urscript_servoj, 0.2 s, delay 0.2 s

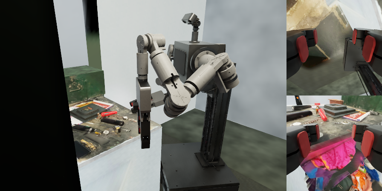R joints -83 74 139 96 -67 -122 -69, 402 -218 28, 95 4 -30, 5 -100 5, 106. L joints -148 -62 126 -112 -73 133 -65, 377 431 150, -1 -1 -100, -2 -100 1, 106. Camera 459 1214 656, -10 -93 -34, -99 10 0
servoj([-1.4471, 1.2835, 2.4185, 1.6806, -1.1761, -2.1226, -1.1987]) # right
rq_move(0) # right
servoj([-2.5852, -1.0781, 2.1928, -1.9562, -1.2695, 2.3250, -1.1308]) # left
rq_move(0) # left

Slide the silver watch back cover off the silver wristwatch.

servoj([-1.4788, 1.3423, 2.4132, 1.6506, -1.1709, -2.1323, -1.2358]) # right
rq_move(1) # right
